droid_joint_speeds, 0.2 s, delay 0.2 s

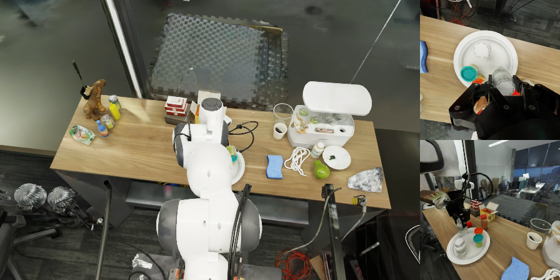R joints 10 17 -3 -116 0 133 -6, 593 72 119, 0 -1 -100, -21 98 -1, 46. Camera 5 -3 1198, 52 7 -85, 14 -99 0

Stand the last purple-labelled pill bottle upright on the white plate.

[0.00, 0.11, 0.00, -0.02, 0.01, 0.13, -0.01, 0.92]
